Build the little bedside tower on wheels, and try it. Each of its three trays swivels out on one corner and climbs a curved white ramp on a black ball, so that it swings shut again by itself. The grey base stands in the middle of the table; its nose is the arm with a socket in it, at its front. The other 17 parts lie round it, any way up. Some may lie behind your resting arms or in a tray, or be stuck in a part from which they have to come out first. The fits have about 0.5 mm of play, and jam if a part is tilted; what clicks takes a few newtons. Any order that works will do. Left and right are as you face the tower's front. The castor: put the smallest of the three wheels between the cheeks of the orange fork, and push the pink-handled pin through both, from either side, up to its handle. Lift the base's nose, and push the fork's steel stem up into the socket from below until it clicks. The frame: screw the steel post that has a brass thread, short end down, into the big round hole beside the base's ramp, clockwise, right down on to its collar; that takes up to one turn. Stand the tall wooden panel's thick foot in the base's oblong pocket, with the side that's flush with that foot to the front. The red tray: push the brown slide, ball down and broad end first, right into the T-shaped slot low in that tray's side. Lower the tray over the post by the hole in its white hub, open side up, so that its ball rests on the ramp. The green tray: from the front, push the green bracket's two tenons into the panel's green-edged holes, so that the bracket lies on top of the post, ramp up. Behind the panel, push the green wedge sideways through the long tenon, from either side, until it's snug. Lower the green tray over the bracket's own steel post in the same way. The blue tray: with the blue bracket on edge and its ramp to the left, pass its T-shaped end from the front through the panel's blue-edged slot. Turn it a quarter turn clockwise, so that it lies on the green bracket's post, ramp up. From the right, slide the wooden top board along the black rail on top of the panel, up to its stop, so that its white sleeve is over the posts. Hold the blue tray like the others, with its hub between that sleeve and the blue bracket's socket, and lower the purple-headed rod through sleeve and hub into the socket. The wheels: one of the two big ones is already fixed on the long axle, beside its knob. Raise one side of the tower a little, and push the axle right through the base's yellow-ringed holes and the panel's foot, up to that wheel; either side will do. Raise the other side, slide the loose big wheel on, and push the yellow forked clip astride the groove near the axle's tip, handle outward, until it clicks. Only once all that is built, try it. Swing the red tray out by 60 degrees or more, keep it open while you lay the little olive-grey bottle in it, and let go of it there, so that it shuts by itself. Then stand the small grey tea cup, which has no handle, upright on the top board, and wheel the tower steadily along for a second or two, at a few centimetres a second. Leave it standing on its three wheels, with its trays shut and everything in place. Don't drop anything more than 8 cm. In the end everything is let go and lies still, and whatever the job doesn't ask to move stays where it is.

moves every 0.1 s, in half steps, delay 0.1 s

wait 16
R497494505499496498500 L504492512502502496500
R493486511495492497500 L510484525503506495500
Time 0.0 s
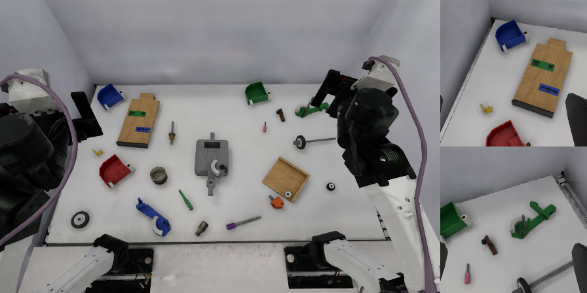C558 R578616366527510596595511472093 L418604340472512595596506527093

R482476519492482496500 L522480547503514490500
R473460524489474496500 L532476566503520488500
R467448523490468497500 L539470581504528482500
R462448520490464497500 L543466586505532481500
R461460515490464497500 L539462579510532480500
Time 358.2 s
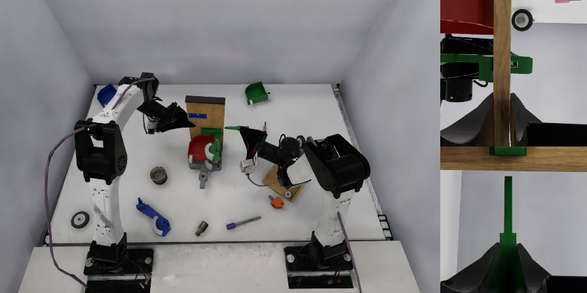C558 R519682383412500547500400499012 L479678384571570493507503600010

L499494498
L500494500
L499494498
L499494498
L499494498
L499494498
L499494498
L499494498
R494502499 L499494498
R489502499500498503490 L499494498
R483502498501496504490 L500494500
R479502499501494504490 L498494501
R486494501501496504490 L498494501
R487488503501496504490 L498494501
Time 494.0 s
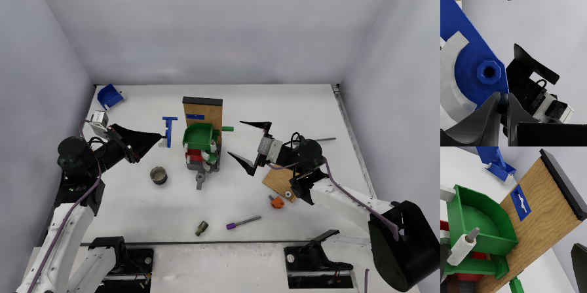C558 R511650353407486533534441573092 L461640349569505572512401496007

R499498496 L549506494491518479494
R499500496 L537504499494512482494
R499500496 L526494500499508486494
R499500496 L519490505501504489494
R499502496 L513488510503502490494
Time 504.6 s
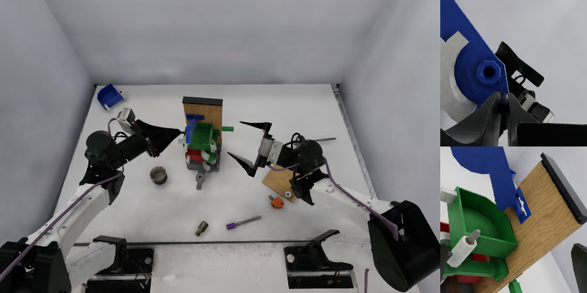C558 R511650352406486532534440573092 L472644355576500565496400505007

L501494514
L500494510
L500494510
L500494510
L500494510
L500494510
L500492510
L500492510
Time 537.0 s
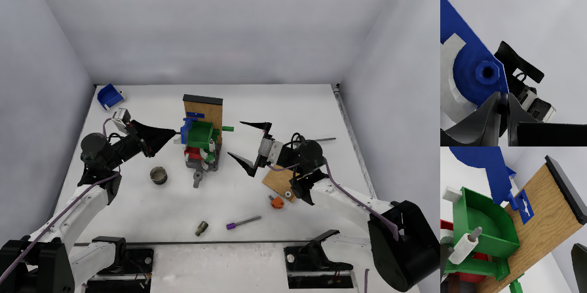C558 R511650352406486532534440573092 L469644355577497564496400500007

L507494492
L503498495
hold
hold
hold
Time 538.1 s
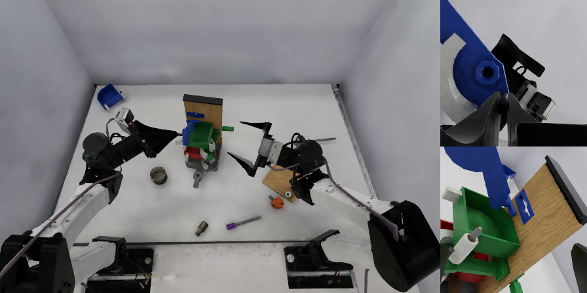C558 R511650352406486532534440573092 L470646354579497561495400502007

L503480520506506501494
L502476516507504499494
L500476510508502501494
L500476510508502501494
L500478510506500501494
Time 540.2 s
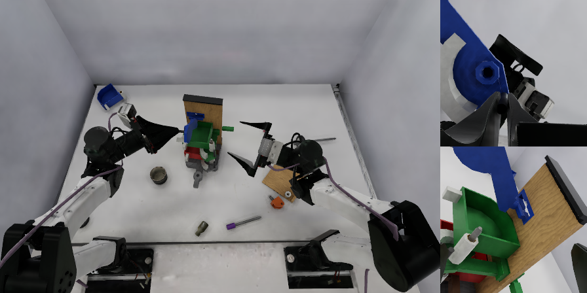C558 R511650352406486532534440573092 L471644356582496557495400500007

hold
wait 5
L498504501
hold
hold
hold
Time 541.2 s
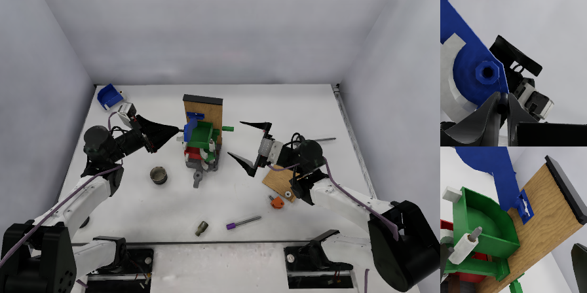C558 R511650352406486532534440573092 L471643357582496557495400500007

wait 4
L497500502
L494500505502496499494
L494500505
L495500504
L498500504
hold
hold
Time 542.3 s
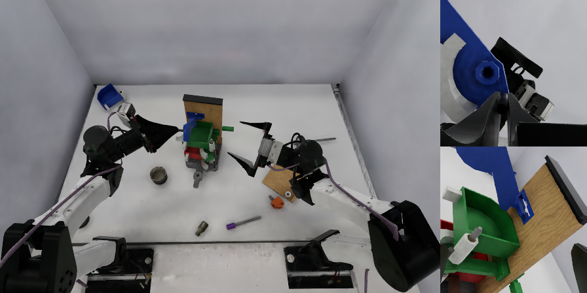C558 R511650352406486532534440573092 L470644357581497558495400500007

hold
L498496501
L498496501
hold
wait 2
L498496501
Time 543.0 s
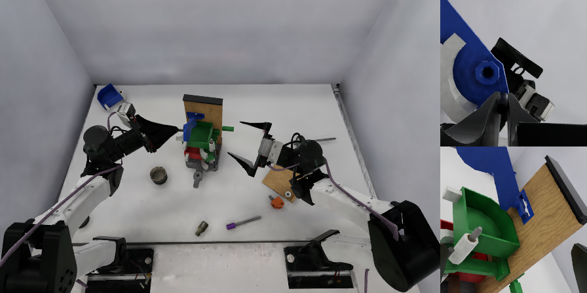C558 R511650352406486532534440573092 L470644357581496558495400500007

L498498501
hold
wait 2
L498502501499498498494
L498504504
L498504504
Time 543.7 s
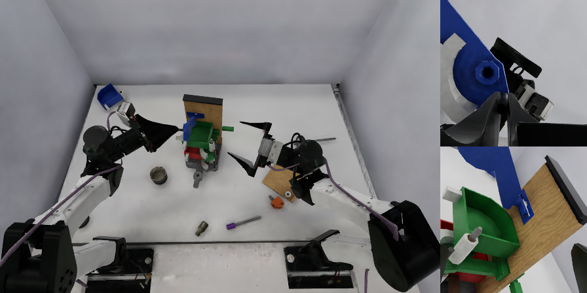C558 R511650352406486532534440573092 L470643357581495558495400498007

L498506504
L500506503
L498504501
L498504501
L498504501
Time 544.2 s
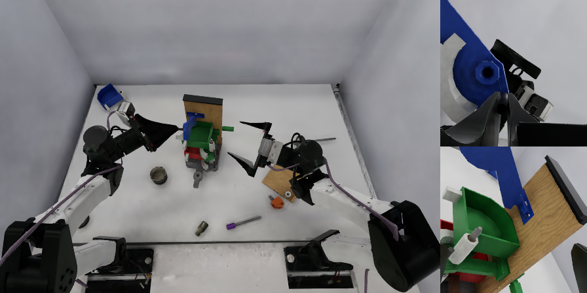C558 R511650352406486532534440573092 L470643358581495558495400498007

L500504500
L500506500
L500504500
L500504500
L500506500
L500504500
L500504500
L500506500
L500504500
L500506500
L500506500
L500504500
L500508500
L501510502
L501510502
L500510500
L500508500
L500504500
L500504500
L500506500
L500506500
L500506500
L500506500
L500506500
L500506500
L500506500
L500504500
L500504500
L500504500
L500504500
L500504500
L500508500
L500510500
L500510500
L500508500
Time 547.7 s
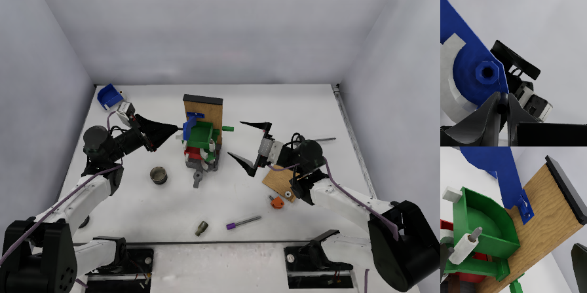C558 R511650352406486532534440573092 L470643358581495559494400499007

L502502499
L500500497
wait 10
L504498502
L504498505
L505498509
L507498512
L507498512
L507498512
L506498511
L506498511
L506498511
L506498511
L506498511
L506498511
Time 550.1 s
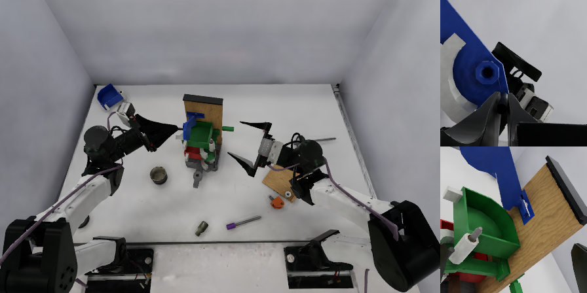C558 R511650352406486532534440573092 L470644358581495559495400499007

L503498508
L502498506
L501498504
L501500504
L501500504
L501498504
L501498504
L501498504
L501500504
L501498504
hold
L496500508500504500494
L491500512500510500494
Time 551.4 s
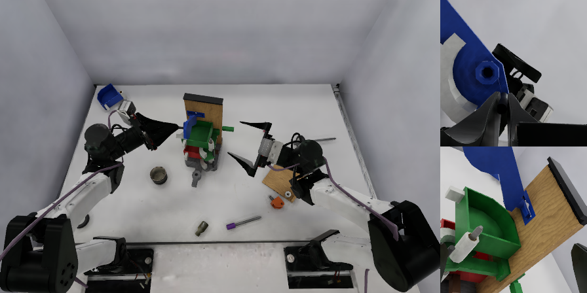C558 R511650352406486532534440573092 L470644359581495558495400499007

L494498512498508501494
L498496507494506499494
L503496500494498499494
L503498498496494498494
L503500495499494498494
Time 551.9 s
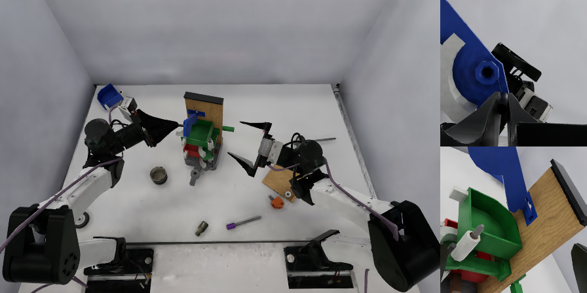C558 R511650352406486532534440573092 L470643361583496555495400499007

L500504497502494499494
L498504497503496498494
L495506497503498498494
L494504499502500499494
L494502502499502498494
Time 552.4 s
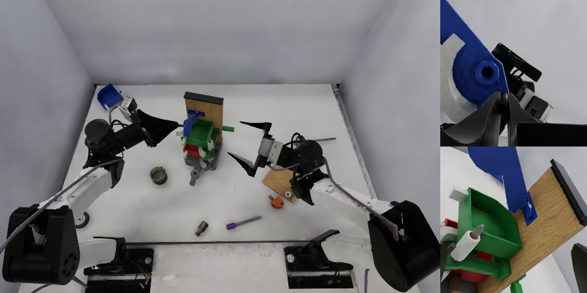C558 R511650352406486532534440573092 L471643361583495556495400499007

L498500501
L501498502494498499494
L500498500
L500500500496498498494
hold
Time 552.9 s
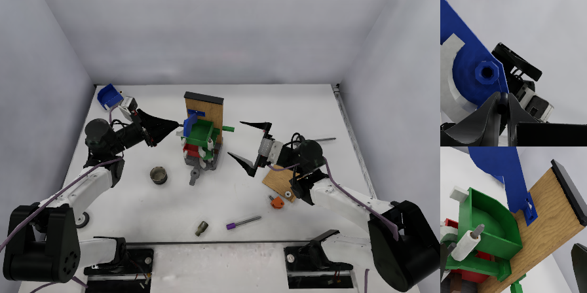C558 R511650352406486532534440573092 L471643361583495555495400499007

hold
hold
hold
hold
L497500500
hold
hold
hold
hold
L497500500
L496500501
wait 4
L495500491
L496500485
L494500479
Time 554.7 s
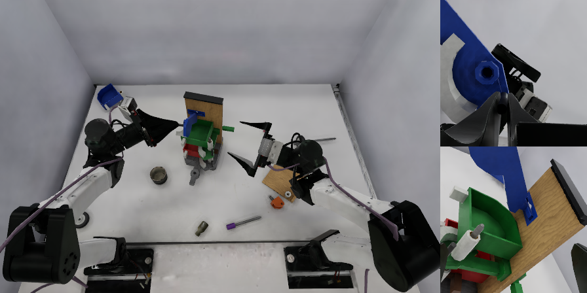C558 R511650352406486532534440573092 L470643361583495556494400500007

L496500475
L495498474505504503494
L495498474507504502494
L496498475507506502494
L498500481507506502494
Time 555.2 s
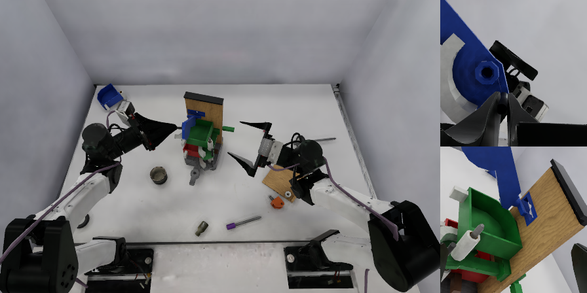C558 R511650352406486532534440573092 L469643358581496558494400502007

L500500484507506502494
L500498487507506502494
L500498487508506504494
L500496487508506504494
L500496487508506504494
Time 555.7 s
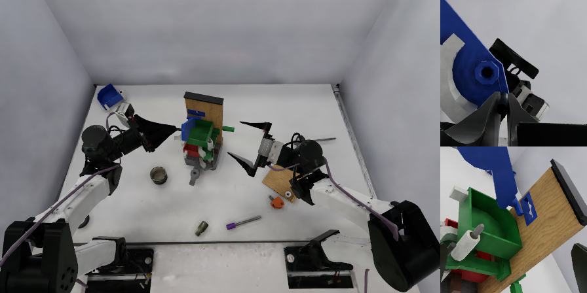C558 R511650352406486532534440573092 L469644358581496558493400503007

L500496487508506504494
L501496489508506504494
L501496489508506504494
L501496489510506503494
L500494490510506503494
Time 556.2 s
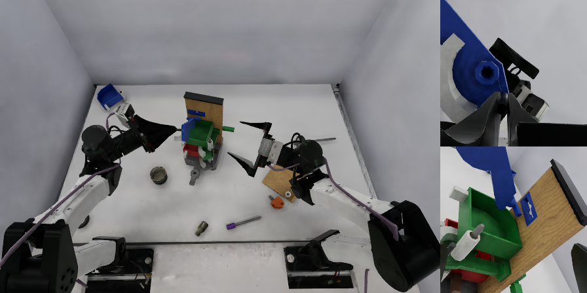C558 R511650352406486532534440573092 L469644357581497558493400504007

L501494489510506503494
L501494489510506503494
L501494489510506503494
L500494490510506503494
L500494490510506503494
L500494490510506503494
L500494490510506503494
L500494490510506503494
L502492486510506503494
L502490483510506503494
L502490483510506503494
L503492485510506503494
L503500490508506504494
L502504496505506503494
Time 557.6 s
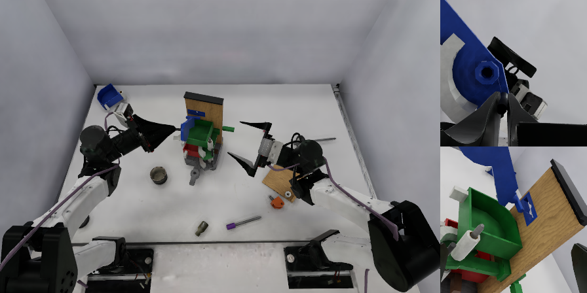C558 R511650352406486532534440573092 L469643357581496558493400502007

L502504496505506503494
L502504496505506503494
L502504496505506503494
L503504495505506503494
L503504495505506503494
L502502496507506502494
L502500496507504502494
L502500496507504502494
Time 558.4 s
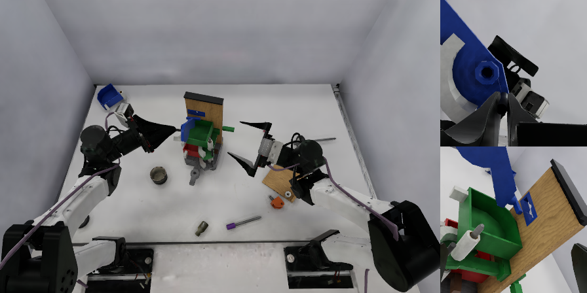C558 R511650352406486532534440573092 L469643357582496558494400502007

L501496494507504502494
L501496494507504502494
L501496494507504502494
L502496496507504502494
L502496496507504502494
L502496496507504502494
L500496497506502501494
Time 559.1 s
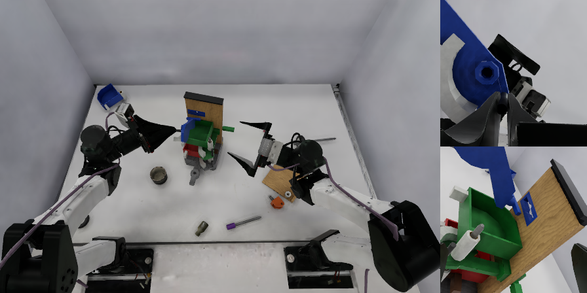C558 R511650352406486532534440573092 L469644357582497557494400502007

L500496497506502501494
L502496499
L501496502507504502494
L500496503508508504494
L499496506511510504494
L499490508512512503494
L501480507517514505494
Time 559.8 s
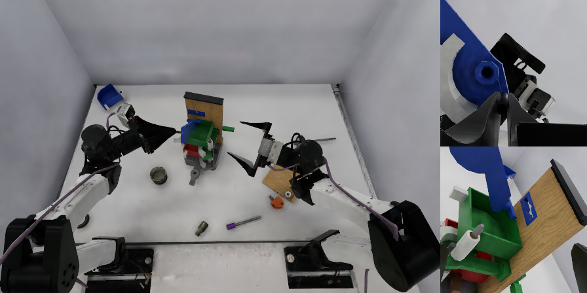C558 R511650352406486532534440573092 L469646357583498555495400504007

L502472506519514505494
L502470503518512504494
L503474500515508503494
L502480499512506503494
L501480502511504501494
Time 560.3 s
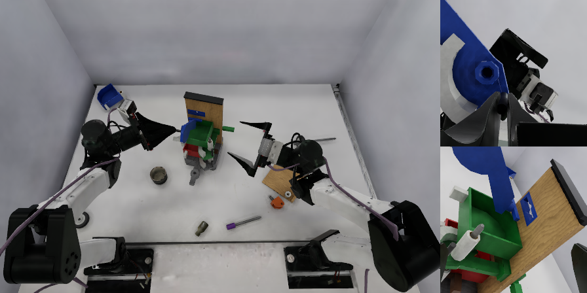C558 R511650352406486532534440573092 L469646358586498551497400501007

L501480502511502501494
L501480502510502500494
L501480502510502500494
L500480503510502500494
L500480503508502501494
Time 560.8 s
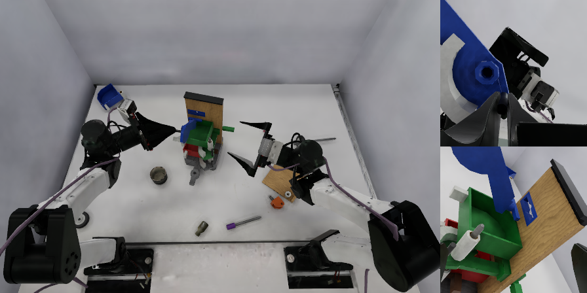C558 R511650352406486532534440573092 L469646358586498550497400500007

L501482502508502501494
L501482502508502501494
L501482502508502501494
L501482502508502501494
L501482502508502501494
L501484502507502499494
L501488502
L501494502
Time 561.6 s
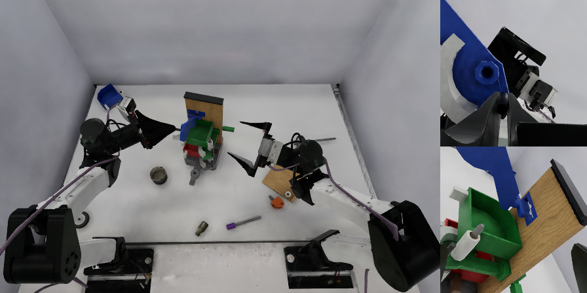C558 R511650352406486532534440573092 L469644358587496550497400497007

hold
hold
hold
hold
L501498504
L502498509
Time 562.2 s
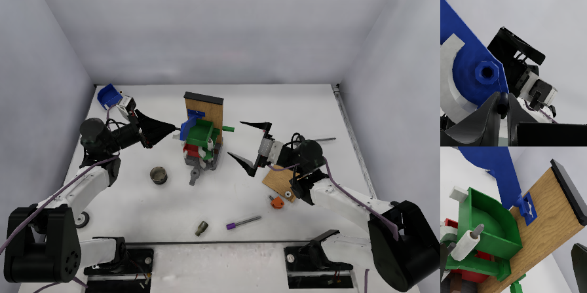C558 R511650352406486532534440573092 L469643358587496549497400496007

L501498512
L501500514496500498494
L502500509
L501500504
hold
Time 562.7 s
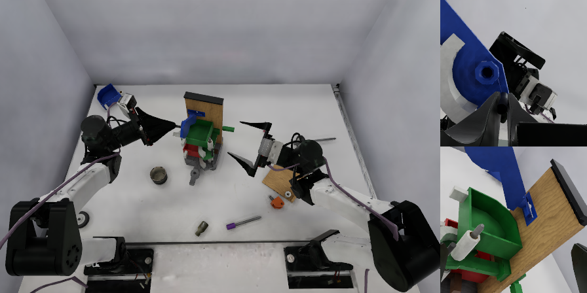C558 R511650352406486532534440573092 L469643361587496549497400496007

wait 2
L502500503
L503500508
L504500512
L507500515
L506500511
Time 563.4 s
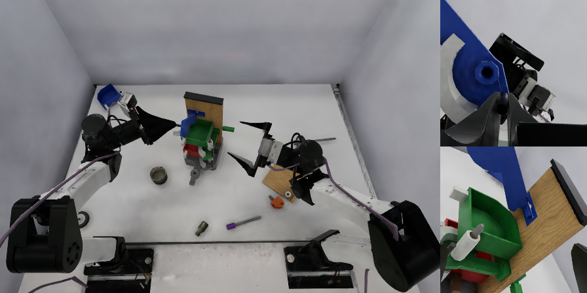C558 R511650352406486532534440573092 L469643362587496549497400497007

L505500506
L504502505
L504502505
L502502503
L501502504
L501502504
L501502504
L501502504
L502502503
L501502504
L501502504
L501502504
L501502504
L499502506
L501500507497496500494
L502498509494496499494
L503498508494492499494
L507498505494490499494
